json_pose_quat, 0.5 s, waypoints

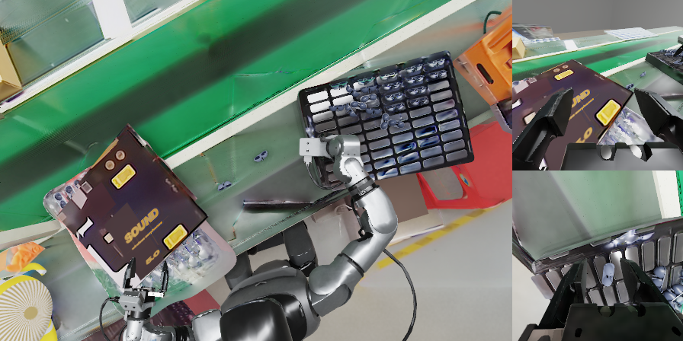R 306 -272 100, 14 13 -98, 94 -34 9, 44. L 164 276 203, 89 -39 -24, -40 -92 4, 80. Camera 287 -93 1032, 2 3 -100, -33 -94 -3
{"right": {"position": [0.306, -0.272, 0.100], "rotation": [0.013, -0.812, -0.575, -0.095], "gripper": 0.044}, "left": {"position": [0.164, 0.276, 0.203], "rotation": [0.142, 0.774, -0.146, 0.600], "gripper": 0.080}}

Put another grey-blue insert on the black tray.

{"right": {"position": [0.302, -0.195, 0.093], "rotation": [0.027, -0.780, -0.618, -0.093]}}
